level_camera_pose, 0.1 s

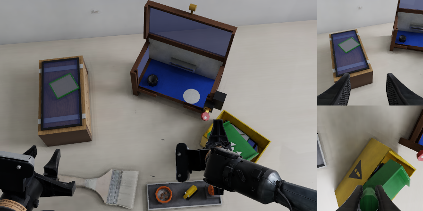R 138 817 281, 12 89 44, 0 -44 90, 15. L -223 669 227, 14 47 87, 99 2 -16, 42. Camera 950, 0 89 45, 100 0 0
R535704320512589544500456590015 L444667307514547587599502484042

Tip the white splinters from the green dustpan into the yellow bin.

R536704320502595533505467594000 L444667307514547587599502483042
